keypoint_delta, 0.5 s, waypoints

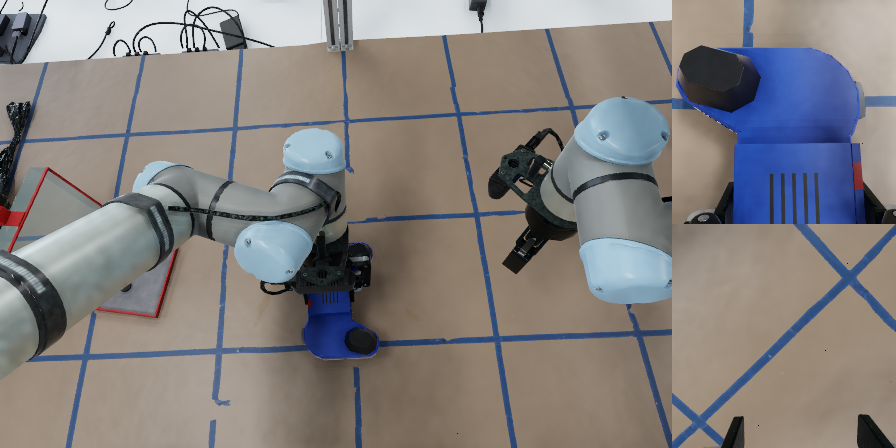R 262 701 272, 0 100 0, 68 0 73, 74. L -55 772 214, 0 94 -34, -100 -1 -4, 74. Camera 823, -5 91 42, 100 6 0

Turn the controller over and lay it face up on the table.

R500500500503500504497500497 L491471542566438403472466441
